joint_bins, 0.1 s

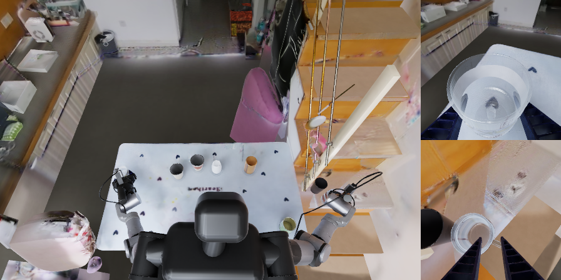R joints -15 -41 -37 -58 -26 51 -85, 342 -720 81, 45 -47 -76, -72 -70 0, 31. L joints -17 22 27 -61 25 11 98, 506 557 83, 84 40 -37, 43 -90 0, 72. Camera -125 -9 1427, 54 2 -84, 0 -100 -2

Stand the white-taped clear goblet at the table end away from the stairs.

121 125 129 144 126 120 122 78 127 130 124 134 131 123 128 76
